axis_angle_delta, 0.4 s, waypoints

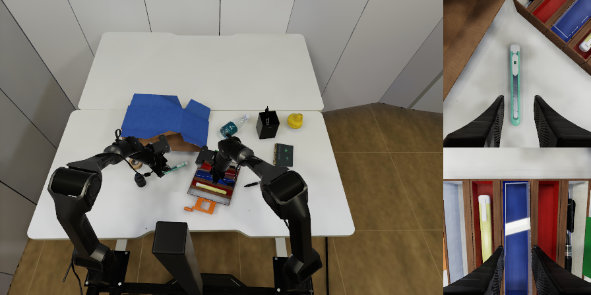R 339 -35 62, 5 20 -98, 96 -27 0, 27. L 365 163 65, 22 -41 -89, -88 -48 0, 31. Camera -144 -48 997, 54 0 -84, 4 -100 3

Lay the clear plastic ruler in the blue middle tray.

right position: -0.3 -0.2 0.5; rotation: -0.48 0.87 -0.13 0.7; gripper: 2.3
left position: 0.0 0.0 0.0; rotation: -0.94 -0.05 0.33 0.1; gripper: 3.1
